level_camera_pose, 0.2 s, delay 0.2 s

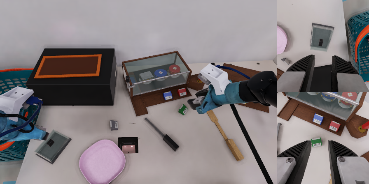R 204 512 386, -40 79 47, 74 -2 67, 35. L -300 484 238, 6 95 31, -97 -2 25, 35. Camera 752, 0 77 63, 100 0 0
R551628347460579547574498567035 L425621309506595531403498525035

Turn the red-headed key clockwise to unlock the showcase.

R567621372456579543569499572038 L424618310504594534403496522036
